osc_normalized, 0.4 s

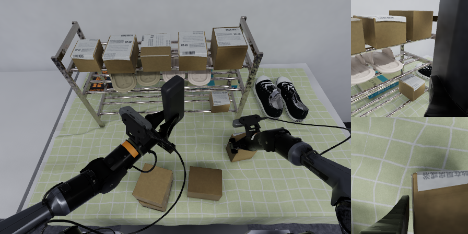R 335 -236 83, 39 7 -92, 18 -98 0, 94. L 293 33 336, 74 -68 -1, -68 -74 0, 24. Camera -5 7 749, 58 3 -82, 0 -100 -3

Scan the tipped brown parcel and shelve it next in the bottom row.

[0.010, 0.005, -0.019, -0.076, 0.421, 0.005, -0.90, 0.000, 0.000, 0.000, 0.000, 0.000, 0.000, 1.00]
